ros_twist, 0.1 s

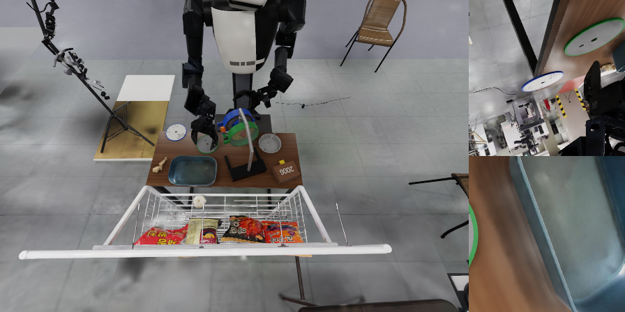R 437 -241 36, 49 -23 -84, -43 -90 0, 91. L 172 -59 78, 29 -93 -24, -31 -33 89, 91. Camera 955 -73 953, -46 1 -89, 3 100 0

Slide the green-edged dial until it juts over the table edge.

right_twist: {linear: {x: 0.045, y: -0.026, z: -0.057}, angular: {x: -0.02, y: -0.03, z: -0.02}}
right_gripper: {position: 0.091}
left_twist: {linear: {x: 0.000, y: 0.000, z: 0.000}, angular: {x: 0.00, y: 0.00, z: 0.00}}
left_gripper: {position: 0.091}
